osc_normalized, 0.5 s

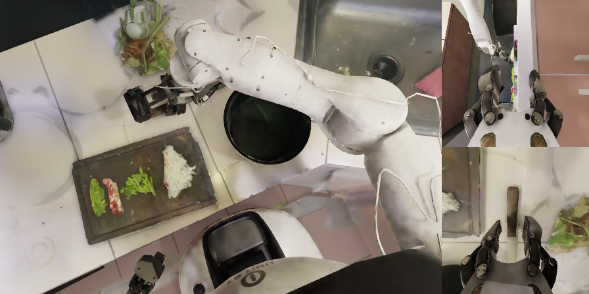R 524 33 26, 4 46 -89, 100 5 8, 44. L 181 191 7, 60 -80 0, 0 -1 -100, 56. Camera 233 3 786, 18 -8 -98, -39 -92 0

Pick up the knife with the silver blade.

[-0.005, -0.001, -0.051, 0.001, 0.000, 0.012, 1.00, 0.000, 0.000, 0.000, 0.000, 0.000, 0.000, 0.07]
